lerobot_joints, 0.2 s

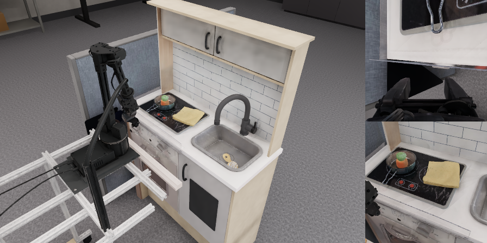R joints 16 1 75 -71 -33 -88, 146 127 14, 24 60 -76, 5 -79 -61, 53. Camera -336 -745 727, 53 60 -60, 75 -66 0
{"j1.pos": 15.7, "j2.pos": 1.0, "j3.pos": 75.1, "j4.pos": -71.0, "j5.pos": -33.2, "j6.pos": -87.8, "grip.pos": 95}

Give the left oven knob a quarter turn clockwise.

{"done": true}
